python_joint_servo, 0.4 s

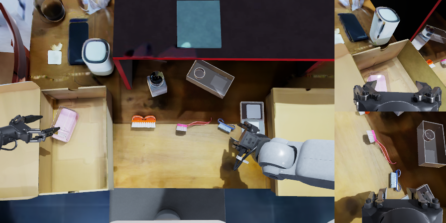R joints 58 32 -140 129 71 -22 21, 341 -232 99, 36 16 -92, 86 -45 25, 47. L joints 108 -16 -58 -98 -58 34 44, 364 374 168, 38 -59 -72, -49 -78 38, 89. Camera 164 -1 1235, 21 0 -98, 0 -100 0
right.servo_j([1.010, 0.554, -2.439, 2.256, 1.240, -0.386, 0.367])
right.gripper.move(0.047)
left.servo_j([1.893, -0.281, -1.019, -1.715, -1.018, 0.586, 0.774])
left.gripper.move(0.089)

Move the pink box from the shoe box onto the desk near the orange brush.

right.gripper.move(0.048)
left.servo_j([1.932, -0.070, -0.957, -1.703, -1.215, 0.582, 0.640])
